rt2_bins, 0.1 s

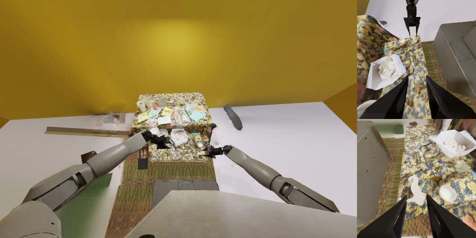R 391 -172 40, 5 79 -61, 100 -5 1, 43. L 414 130 180, -12 -73 -67, -99 16 0, 39. Base. Camera 161 59 969, 54 0 -84, 0 -100 0

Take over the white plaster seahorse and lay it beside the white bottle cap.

0 128 127 125 128 128 128 152 128 130 129 128 128 126 141 128 128 128
